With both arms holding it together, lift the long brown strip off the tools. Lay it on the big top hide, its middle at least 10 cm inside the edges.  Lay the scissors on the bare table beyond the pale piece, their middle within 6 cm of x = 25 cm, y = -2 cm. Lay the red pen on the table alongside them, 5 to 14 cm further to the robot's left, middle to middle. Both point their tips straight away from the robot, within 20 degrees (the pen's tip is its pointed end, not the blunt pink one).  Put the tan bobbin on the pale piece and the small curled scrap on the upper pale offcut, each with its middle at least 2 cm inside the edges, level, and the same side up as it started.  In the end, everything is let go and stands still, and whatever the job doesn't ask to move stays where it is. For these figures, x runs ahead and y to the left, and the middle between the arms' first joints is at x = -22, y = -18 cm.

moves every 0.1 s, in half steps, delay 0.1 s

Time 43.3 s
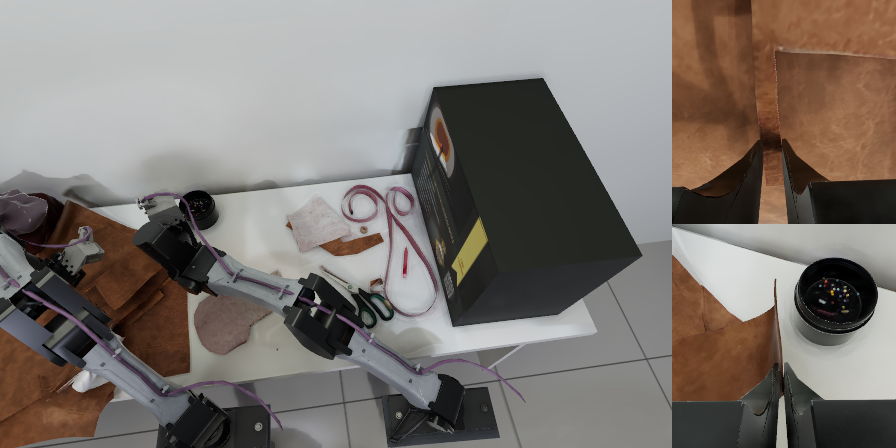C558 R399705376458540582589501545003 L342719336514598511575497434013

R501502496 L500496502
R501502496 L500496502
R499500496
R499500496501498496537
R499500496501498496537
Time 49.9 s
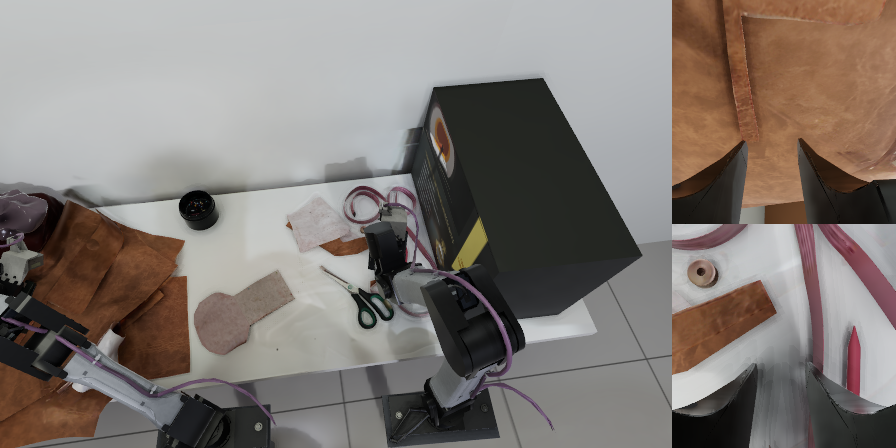C558 R523732375510565575599499488035 L325713322507599513596497473036

R497488504
R497488504
R499490504
R500494502
hold
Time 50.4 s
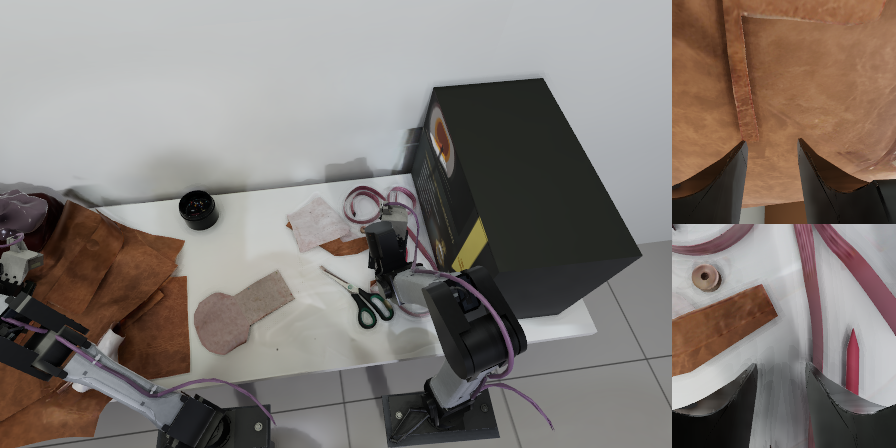C558 R523730376509564576599499488035 L325713322507599513596497473036

hold
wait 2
R493480505506500503500
R488460510511500506500
R486436512511500506500
R484426511510500504500
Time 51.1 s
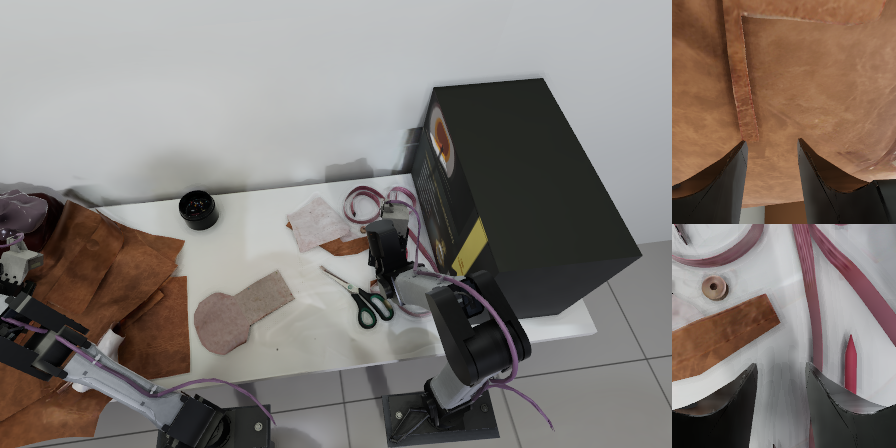C558 R523726376508561578599501489035 L325713322507599513596497473036

R467424539508496501500
R452424569508494501500
R437458593504490499500
R429506603499486496500
R442556575491488492500
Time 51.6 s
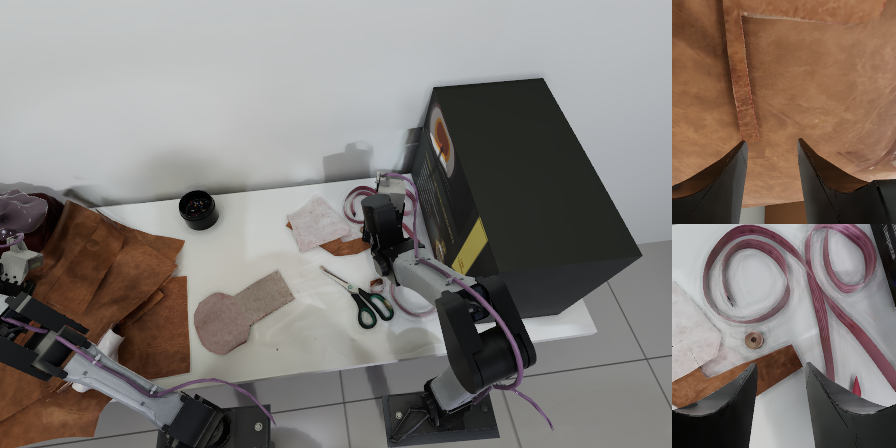C558 R517713390506557582599503490035 L325713322507599513596497473036

R455572549489490492500
R469548525493492495500
R475522516496494497500
R476504512
R478502510
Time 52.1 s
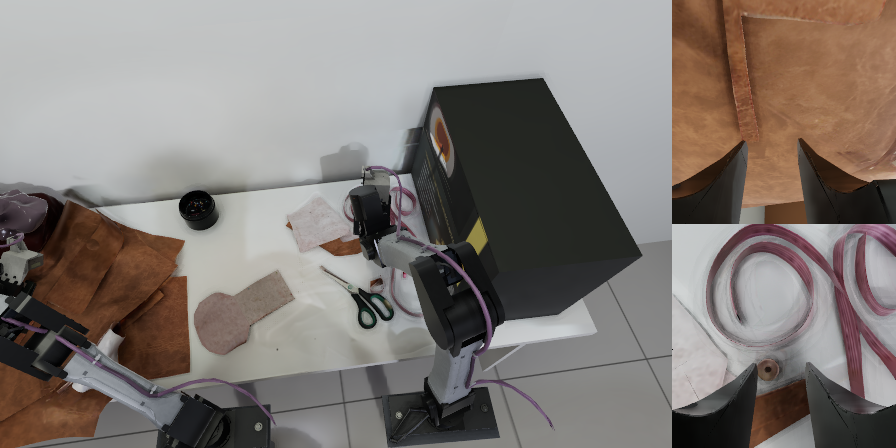C558 R514722395506561579600499493035 L325713322507599513596497473036

R478506508
R479508506
R483510503
R492508501
R496504501
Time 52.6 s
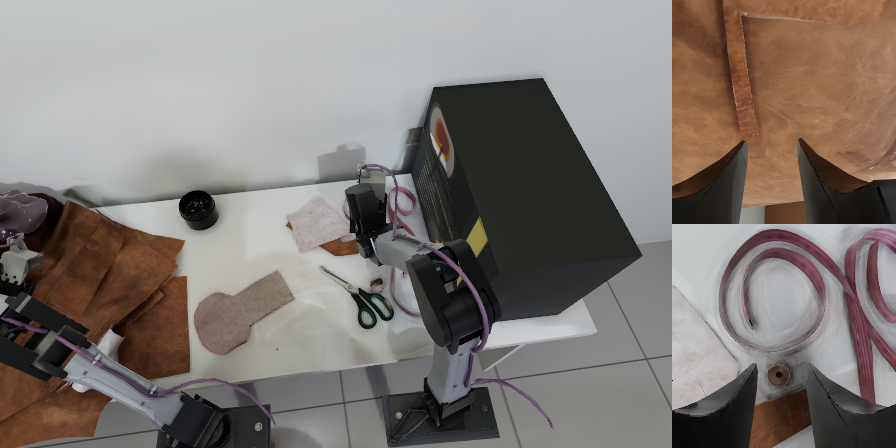C558 R511722396504561579600499495035 L325713322507599513596497473036

R498500502
hold
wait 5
R497512491
R493522483
R494540479
